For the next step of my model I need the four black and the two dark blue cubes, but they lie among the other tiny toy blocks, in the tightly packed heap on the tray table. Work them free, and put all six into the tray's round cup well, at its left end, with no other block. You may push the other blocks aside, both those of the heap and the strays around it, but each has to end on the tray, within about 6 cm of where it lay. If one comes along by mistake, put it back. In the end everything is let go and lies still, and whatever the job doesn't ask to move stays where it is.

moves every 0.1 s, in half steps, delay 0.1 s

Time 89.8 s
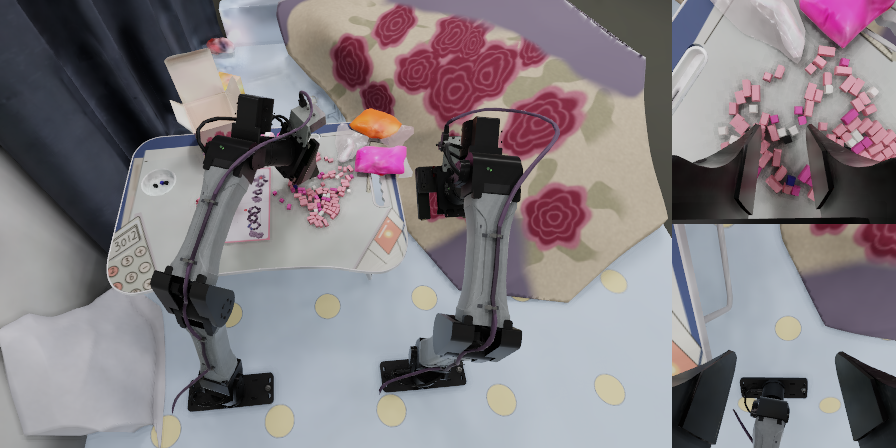C560 R555670354496589545600501506087 L486667383565559548560499420040

L513498495500500500469
L513502495498500500482
L511506495
L502512496496500500500
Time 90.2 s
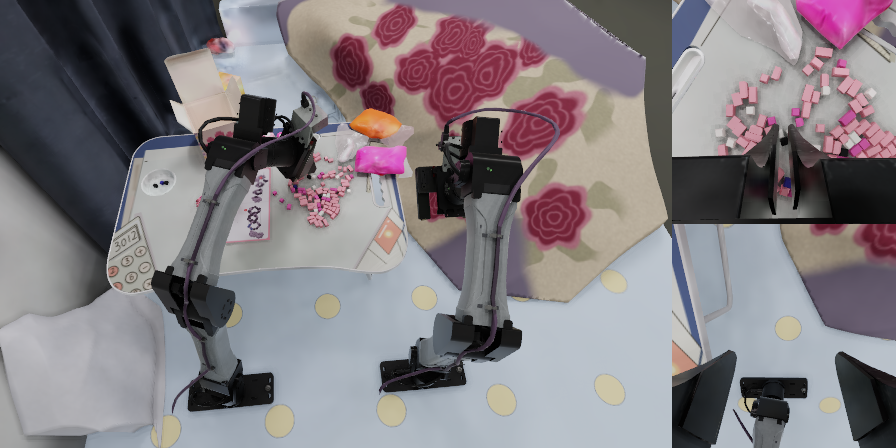C560 R555670354496589545600501506087 L487667383565559548560499420008

L498520498494500501500
L498528496490500501500
L499536494488498501500
L499540494488498503500
L497540494488498503500
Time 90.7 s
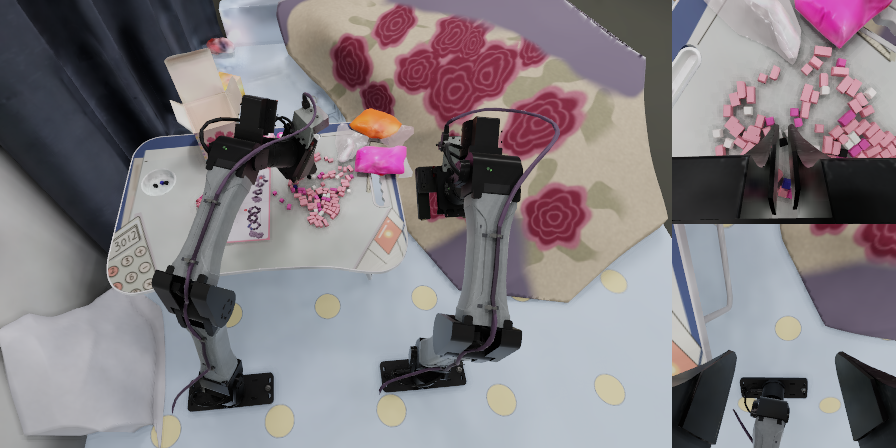C560 R555670354496589545600501506087 L487668383564561547560498420008

L498526496492500501500
L498522496492500501500
L498518496494500499500
L500514496
L498514496
L500514496
L498514496
L500514496
L500514496494500499533
